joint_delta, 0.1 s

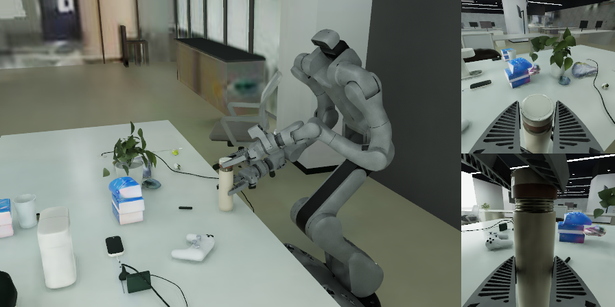R joints -91 -3 -9 -104 -6 15 8, 429 -78 98, 93 32 -21, 32 -95 0, 72. L joints 75 13 37 -147 0 55 11, 421 -80 228, 78 -43 -44, -48 -88 0, 69. Camera 1026 1622 924, -32 -88 -34, -94 34 0

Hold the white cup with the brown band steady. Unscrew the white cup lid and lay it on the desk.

R500501499501500501498459 L495495502489501517502460
